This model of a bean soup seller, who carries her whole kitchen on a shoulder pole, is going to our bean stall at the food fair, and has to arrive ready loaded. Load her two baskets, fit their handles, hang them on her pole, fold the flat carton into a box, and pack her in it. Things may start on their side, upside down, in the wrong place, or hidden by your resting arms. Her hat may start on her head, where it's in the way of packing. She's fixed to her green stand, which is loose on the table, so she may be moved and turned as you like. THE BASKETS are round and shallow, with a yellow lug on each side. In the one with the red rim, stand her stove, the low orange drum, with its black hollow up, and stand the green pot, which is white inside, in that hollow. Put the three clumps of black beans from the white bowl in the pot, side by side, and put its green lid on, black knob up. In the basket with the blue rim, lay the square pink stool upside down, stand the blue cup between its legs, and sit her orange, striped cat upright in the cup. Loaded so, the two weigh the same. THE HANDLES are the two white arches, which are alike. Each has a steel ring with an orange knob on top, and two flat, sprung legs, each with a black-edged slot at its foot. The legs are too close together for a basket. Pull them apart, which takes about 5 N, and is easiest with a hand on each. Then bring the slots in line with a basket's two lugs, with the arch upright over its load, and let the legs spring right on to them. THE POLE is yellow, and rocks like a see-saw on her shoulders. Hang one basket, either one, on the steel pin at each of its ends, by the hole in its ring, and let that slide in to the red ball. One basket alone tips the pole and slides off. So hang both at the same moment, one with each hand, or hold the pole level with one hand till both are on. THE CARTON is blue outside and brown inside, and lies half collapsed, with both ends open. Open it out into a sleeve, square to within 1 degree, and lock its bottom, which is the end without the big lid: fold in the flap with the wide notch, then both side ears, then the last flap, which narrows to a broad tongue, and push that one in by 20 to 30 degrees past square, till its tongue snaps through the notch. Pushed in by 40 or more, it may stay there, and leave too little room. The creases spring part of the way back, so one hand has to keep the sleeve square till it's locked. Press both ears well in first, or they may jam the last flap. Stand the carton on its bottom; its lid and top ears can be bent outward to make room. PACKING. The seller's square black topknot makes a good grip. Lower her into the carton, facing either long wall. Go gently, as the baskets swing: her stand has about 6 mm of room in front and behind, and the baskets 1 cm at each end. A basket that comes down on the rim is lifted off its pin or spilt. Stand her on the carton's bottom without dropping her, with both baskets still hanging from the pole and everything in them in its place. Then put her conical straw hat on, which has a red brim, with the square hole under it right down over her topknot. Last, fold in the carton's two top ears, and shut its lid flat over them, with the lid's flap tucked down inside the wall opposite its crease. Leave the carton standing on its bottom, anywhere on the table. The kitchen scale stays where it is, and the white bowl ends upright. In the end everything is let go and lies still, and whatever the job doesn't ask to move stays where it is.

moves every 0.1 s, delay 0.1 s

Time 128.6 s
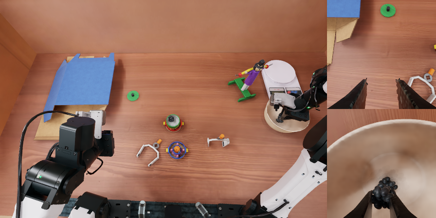C563 R615674328487599497532507594019 L447638298502577563600499498033

R456461506508491495490
R433476500505487497504
R427484497504487498500
R430487495503489498490
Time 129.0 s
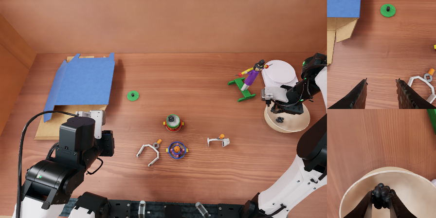C563 R599662330489599499519503598019 L447638298502577563600499498033

R432486495504490498490
R432486496504490498504
R432486496504491499500
R431487496504491499490
